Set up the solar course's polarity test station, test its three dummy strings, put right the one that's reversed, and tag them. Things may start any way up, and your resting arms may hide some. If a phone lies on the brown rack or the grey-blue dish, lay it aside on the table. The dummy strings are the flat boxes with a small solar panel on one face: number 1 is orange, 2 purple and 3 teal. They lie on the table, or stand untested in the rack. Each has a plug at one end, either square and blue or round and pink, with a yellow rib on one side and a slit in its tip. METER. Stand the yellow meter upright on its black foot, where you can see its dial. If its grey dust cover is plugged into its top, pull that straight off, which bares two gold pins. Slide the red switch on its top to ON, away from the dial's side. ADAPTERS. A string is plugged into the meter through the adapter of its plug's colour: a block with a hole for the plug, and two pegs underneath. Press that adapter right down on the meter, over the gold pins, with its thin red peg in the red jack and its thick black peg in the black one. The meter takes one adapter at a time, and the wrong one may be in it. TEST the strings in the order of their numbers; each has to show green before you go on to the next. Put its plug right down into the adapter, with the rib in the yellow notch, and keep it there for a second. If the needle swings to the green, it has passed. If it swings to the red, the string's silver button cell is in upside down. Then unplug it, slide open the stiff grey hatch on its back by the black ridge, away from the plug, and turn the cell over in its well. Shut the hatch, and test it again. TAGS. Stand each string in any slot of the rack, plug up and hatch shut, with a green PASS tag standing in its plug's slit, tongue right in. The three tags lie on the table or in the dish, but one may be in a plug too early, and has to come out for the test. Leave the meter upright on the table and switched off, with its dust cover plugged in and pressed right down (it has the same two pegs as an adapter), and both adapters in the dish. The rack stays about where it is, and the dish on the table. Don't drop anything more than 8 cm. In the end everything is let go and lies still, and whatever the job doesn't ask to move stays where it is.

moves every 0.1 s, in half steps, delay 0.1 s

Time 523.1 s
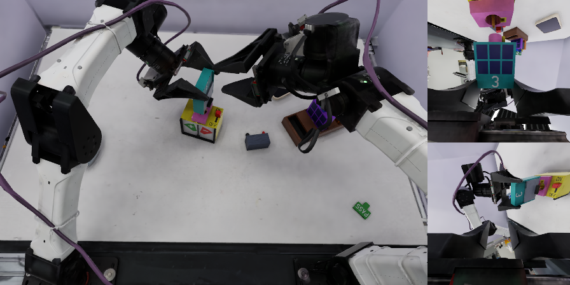C563 R504601339425543550536590477049 L504626348576558471537498593072

hold
hold
hold
hold
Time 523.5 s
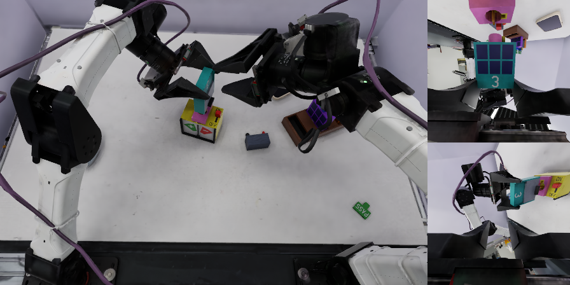C563 R504601339425543550536590477049 L504625348577556471536499593072

R526512495507502486500 L499488497510506497490
R551526489515504471500 L500474494517512494490
R602536474525508450500 L510464485544530486490
R643540462533510434500 L520460475565546480490
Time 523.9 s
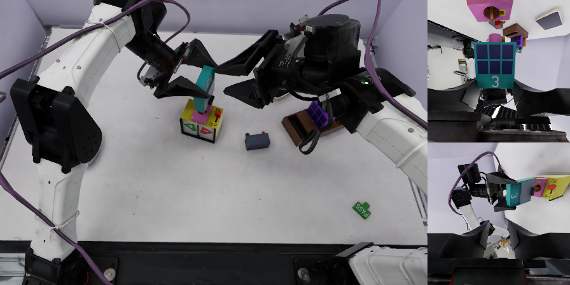C563 R506603338428545552541589479049 L504623349577557472538495592072

R676536451538510422500 L529468464583560473490
R689536445537506413500 L535476458592568470490
R691542441529502406500 L541484453599574469490
R689550440519500403500 L543482454604574466490
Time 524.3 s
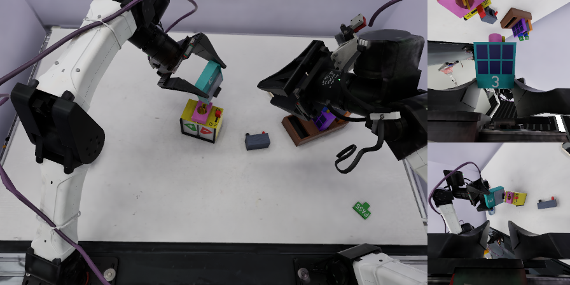C563 R530604332448553567566575492049 L506619345577557472555463575072

R683554438509494401500 L538476461610574464490
R681554433503488401500 L536472462613572461490
R641540431501460423505 L533466463615572460490
R599522428501434447505 L533460463618572459490
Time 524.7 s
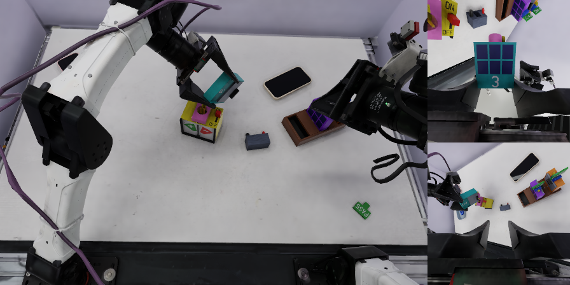C563 R557609325474562574591542496049 L511621339575559470566432533072

R540496440502406467522 L535456470621572456490
R486470452508386479519 L538460474621570456490
R444450468517374489526 L538464478619570455490
R426446470523374496513 L540464483619568455490
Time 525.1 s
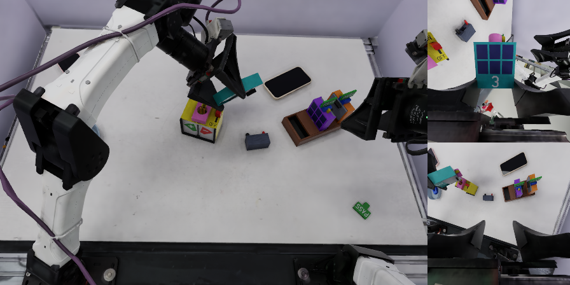C563 R569610318466569564594522527073 L515620333576559473555419478072

R417438475532380506520 L544458486622568454490
R411432482538384512511 L545458487622566454490
R400428493542394518508 L547450490622566454490
R395426501544404525500 L548444490623564452490
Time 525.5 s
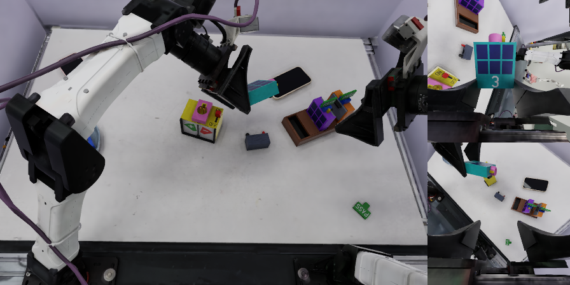C563 R561602318438563547567512574094 L520620330578558476528433431072

R390440508541420526500 L548442490618560452490
R394452514538438525500 L547444488611556454490
R411474503520458520500 L544442486599548458490
R429484497510474519500 L541440488587542462490
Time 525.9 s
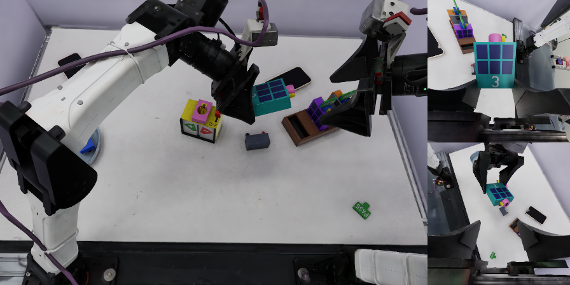C563 R548597321420551530534499594094 L525618328581554479497467405072

R457492495501484515500 L530448488567530470490
R473498492495492513500 L524452488550522476490
R483492489493494512500 L516458491535514481490
R483492487493496512500 L513460494528510483490
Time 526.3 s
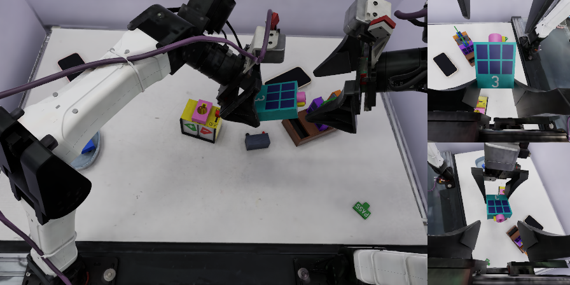C563 R543596322417548527528494596094 L528616327583552479482490402072

R484492485491494512500 L510460495525508486490
R484492485491494512500 L508462495522506487490
R486492486492494510500 L509460493520506486490
R490496488493496508500 L509460493519504488490
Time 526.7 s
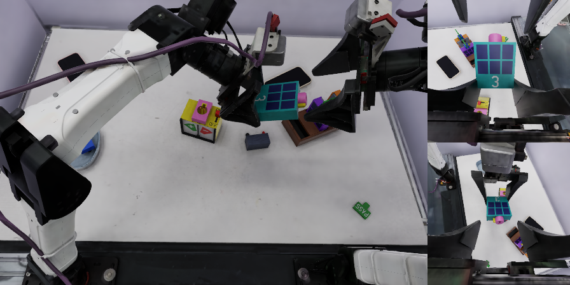C563 R542596322415546526527495596094 L529616327584551480480494402072

R493500491494498504500 L509462493518504487490
R498502495 L508472496514504490490
R499504497 L504488501508502495490
R503504499 L502504505
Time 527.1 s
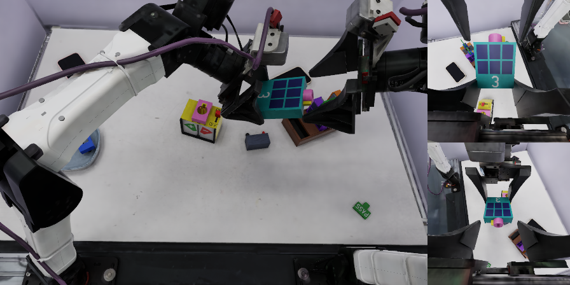C563 R541595320413544524525498597094 L530610325586547482477503403072

R502504501 L500514506
R502504501 L500514504496498505490
R503502503 L500514504496498505490
R503502503 L500514504496498505490
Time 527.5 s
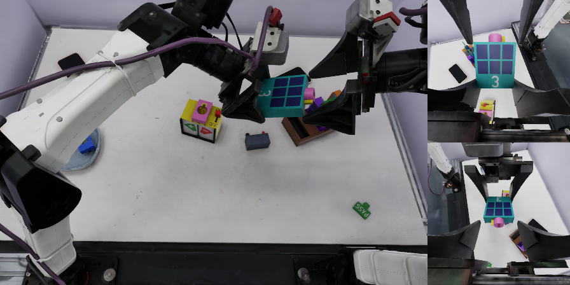C563 R541595320413544523525499597094 L530609326586547482477505403072

L500514504496498505490
L500514504
L499512504
L499512504
L499506504
hold
L500494504
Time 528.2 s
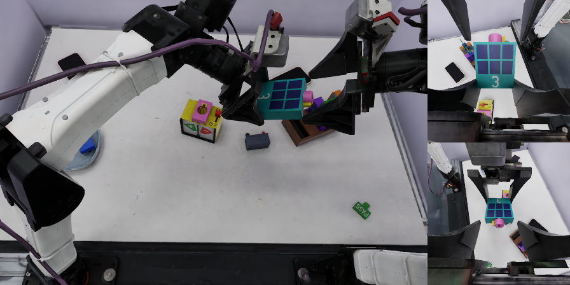C563 R541595320413544523525499597094 L530612326585548481477502403072

L501494503
L501496503
hold
hold
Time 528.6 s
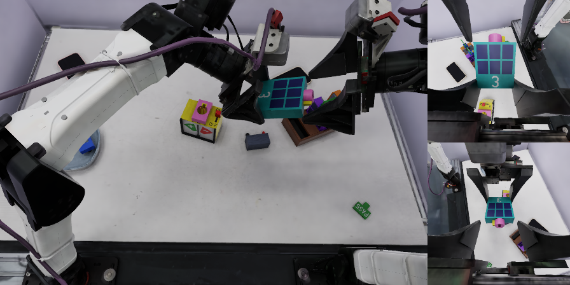C563 R541595320413544523525499597094 L530611326586548482477503403072

hold
R491502512502502501500
R482504521503506499500
R471512526502506501500
R464518527
R464518523
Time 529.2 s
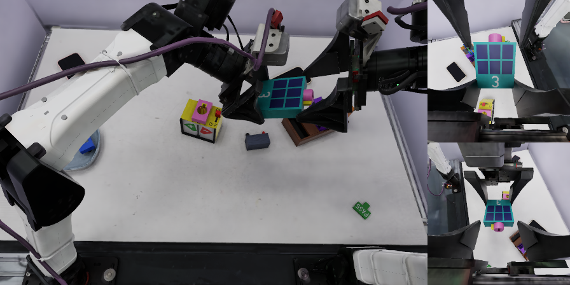C563 R538597322413545522525500597094 L530611326586548482477503403072

R463512520504504500500
R468508511
R474504505504502500500
R486502503
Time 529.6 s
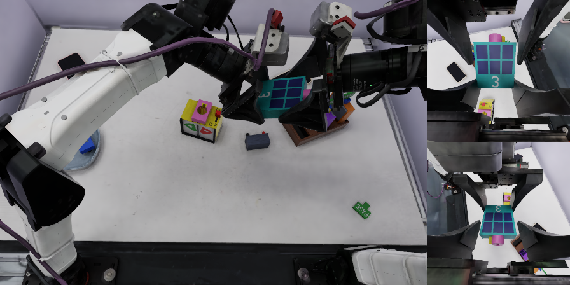C563 R532601323413545520524502597094 L530611326586548482477503403072

R494494504506504502500
R499494504506504502500
R501492503506504500500
R500492500506504500460
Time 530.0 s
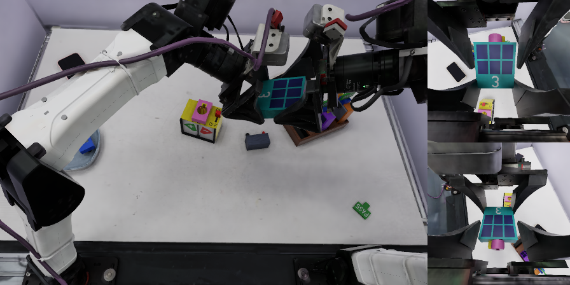C563 R531602323413545520524502597094 L530611326586548482477503403072

R500490500506504500460
R500492500504502500460
R501492503504502500460
R499492504504502501460
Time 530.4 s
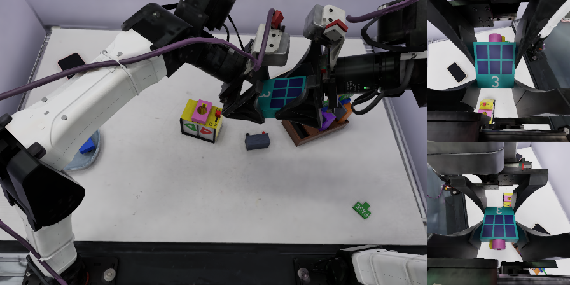C563 R531602323414545521525502597072 L530611326586548482477504403072

R499492504504502501460
R499494504
R500494504
R499496504
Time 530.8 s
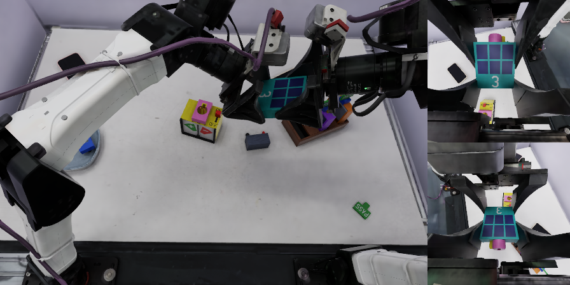C563 R531601323414545522526501597072 L530611326586548481477504403072

R498496506
R498496506
R499496504 L498504499
R499496504 L498504499
R499498504 L496504499
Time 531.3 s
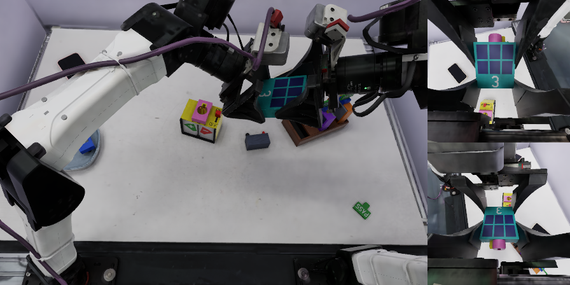C563 R531601323414545523526501597072 L530610326586547482477504403072

L496504499
L496504499
L497504497
L497504497
L497504497
L497504497
L497504497
L499504497
L499504497
L499504497497498501524
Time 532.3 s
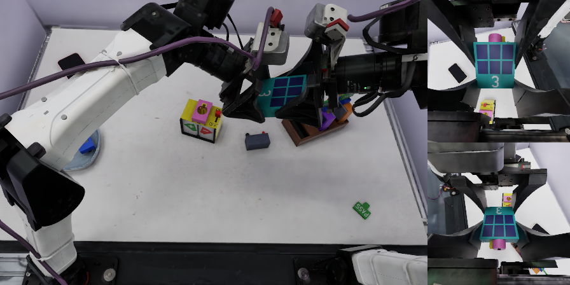C563 R531601323414545523526501597072 L530610327586547482477505403072

L499504497497498501524
L499504497497500501523
R502506490494498498490 L501492498504504495500
R504510484490498498490 L504482500509506493500
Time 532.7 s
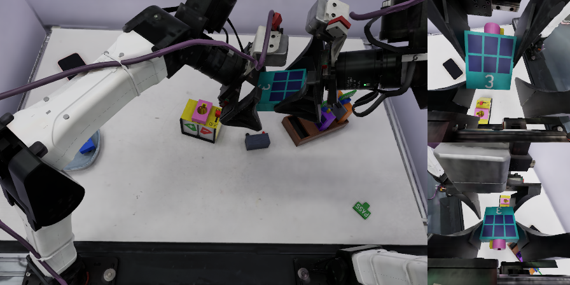C563 R531600326413543525526496596072 L529613326585550482480499402094

R502510484490498498490 L504482500509506493500
R502508484490498498490 L504482500509506493500
R500506487492498499490 L504482500507506492500
R501504492 L504482500507504492500
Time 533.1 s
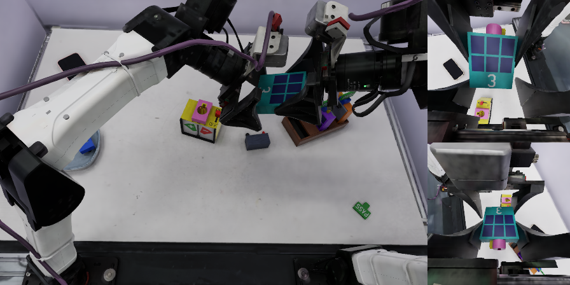C563 R531601324414544524526499597072 L529613326585550482480500402095

L503484497505504493500
L502486494502504494500
R499496504 L485484494501506496500
R499496504 L472482496498504499500
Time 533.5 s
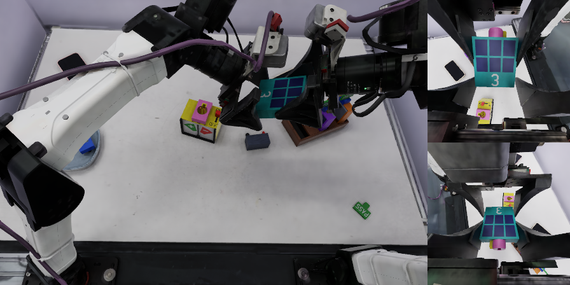C563 R531601323414545522526501597072 L530612326585549482478502403095

R499496504 L452478501
L438474505
R502502501501500498490 L425468519497494503500
R504506500502500494490 L419462527499490502500
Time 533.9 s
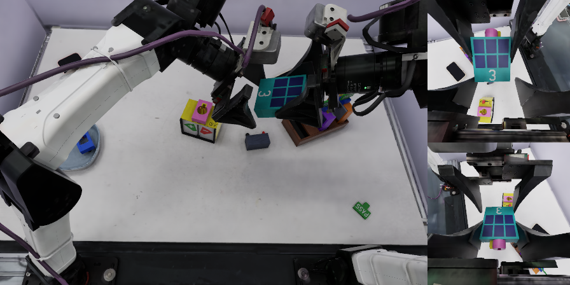C563 R531601323414545522525501597072 L525609326585548480476503403095

R523526507506500479490 L393468535493466512500
R541544511508502460490 L368480538488442521500
R570568529512498434490 L349492531482426530500
R595586538514494411490 L345506527481416533500
